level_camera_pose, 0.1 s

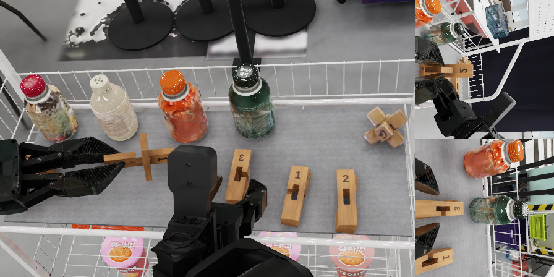R -94 682 421, 16 57 81, 98 1 -20, 41. L -233 561 397, 96 20 17, 14 16 -98, 8. Camera 733, -16 79 59, 98 19 0
R477670355516557581598501480041 L442640349596520517514516402008

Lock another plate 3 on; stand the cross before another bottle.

R476673355516557580598501480037 L442640349596520517514516402000
